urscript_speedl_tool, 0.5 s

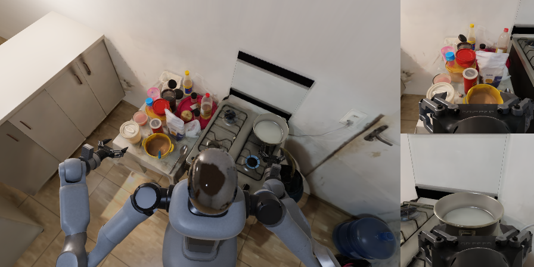R 426 1188 551, 22 33 92, 97 -3 -22, 102. L -395 1088 518, 35 59 73, 90 0 -44, 102. Camera 1475, 2 88 47, 100 -2 0

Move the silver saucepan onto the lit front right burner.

speedl(in_tool([-0.009, -0.014, -0.014, -0.07, 0.00, 0.06]), a=5) # right
rq_move(0) # right
speedl(in_tool([0.000, 0.000, 0.000, 0.00, 0.00, 0.00]), a=5) # left
rq_move(0) # left
